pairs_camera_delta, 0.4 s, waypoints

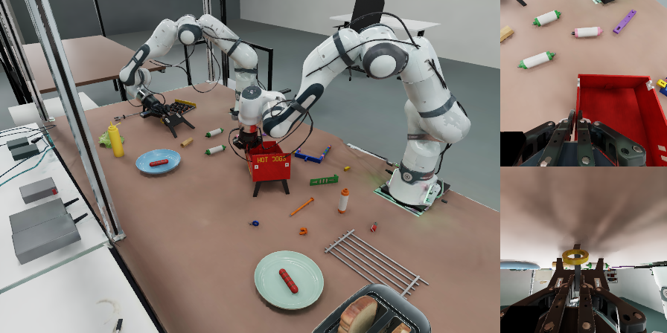R -454 -276 1776, 75 61 -26, 59 -44 67, 10. L -12 -70 1401, -6 54 84, 99 -10 13, 5. Camera 806, 0 -84 -55

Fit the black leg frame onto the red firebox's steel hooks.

R: position x=+0 y=+0 z=+0 grip=-10 | L: position x=-9 y=-35 z=-6 rotation rx=+5.9 ry=-7.8 rz=-2.8 grip=-5
